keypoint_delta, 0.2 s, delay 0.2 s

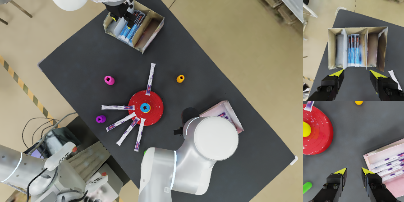R 156 754 -86, 2 100 -5, 99 -1 14, 35. L -118 692 365, 0 100 0, 86 0 -51, 59. Camera 845, 0 100 5, 100 0 0

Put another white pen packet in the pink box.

R471504495504499481502500518 L500500500504500497496500502
